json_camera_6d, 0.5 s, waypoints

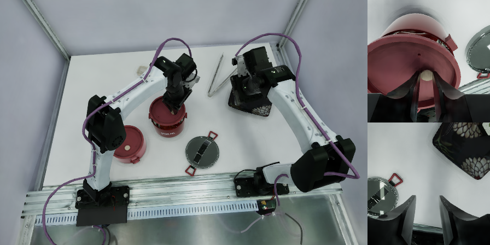R 214 -87 814, -12 -1 99, 96 -27 12, 37. L -36 -52 877, 14 32 94, 80 52 -29, 20. Camera 888, -2 -46 -89
{"right": {"position": [0.214, -0.087, 0.814], "rotation": [-0.263, -0.964, -0.045, 0.957, -0.266, 0.116], "gripper": 0.037}, "left": {"position": [-0.036, -0.052, 0.877], "rotation": [0.580, -0.793, 0.185, 0.803, 0.519, -0.291], "gripper": 0.020}}

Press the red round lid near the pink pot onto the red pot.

{"right": {"position": [0.214, -0.087, 0.813], "rotation": [-0.258, -0.965, -0.041, 0.959, -0.261, 0.115], "gripper": 0.036}, "left": {"position": [-0.036, -0.046, 0.884], "rotation": [0.593, -0.786, 0.176, 0.793, 0.532, -0.298], "gripper": 0.000}}
